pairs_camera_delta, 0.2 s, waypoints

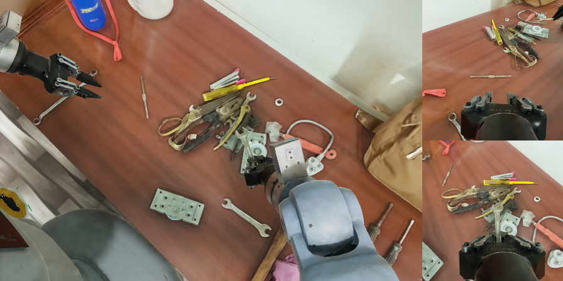R 90 39 704, -17 -20 96, 95 -28 11, 10. L -274 -120 769, 63 25 73, 14 90 -42, 31. Camera 751, 0 -39 -92

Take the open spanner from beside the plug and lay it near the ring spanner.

R: position x=-66 y=-17 z=+0 rotation rx=-0.1 ry=-4.3 rz=-9.0 grip=-10 | L: position x=+38 y=+14 z=-24 rotation rx=+0.1 ry=+8.7 rz=+14.2 grip=+1
